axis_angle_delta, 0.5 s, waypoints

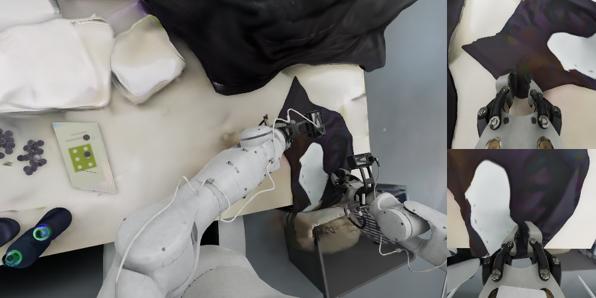R 215 -431 37, 38 5 -92, 14 -99 1, 7. L 358 -264 32, 24 -75 -61, -95 -30 0, 12. Camera 309 192 717, -1 -33 -94, 0 -94 33

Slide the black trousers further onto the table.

right position: 0.0 0.0 -0.5; gripper: 0.6
left position: 0.1 -0.2 -0.3; rotation: -0.84 -0.53 -0.13 0.2; gripper: 1.3
